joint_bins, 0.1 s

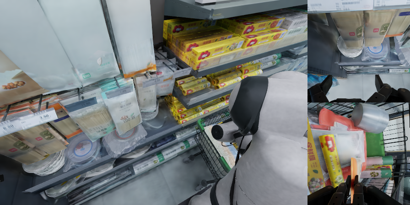R joints -10 9 -46 -152 -123 141 82, 179 -771 122, -14 -84 -53, -24 -49 84, 12. L joints 7 -64 3 -162 -3 128 11, 353 352 407, 50 -1 -86, -2 -100 0, 89. Camera 68 -83 856, 62 -27 -74, -41 -91 -1

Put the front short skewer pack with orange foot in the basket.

124 137 131 132 122 137 139 72 128 128 128 128 128 128 128 254
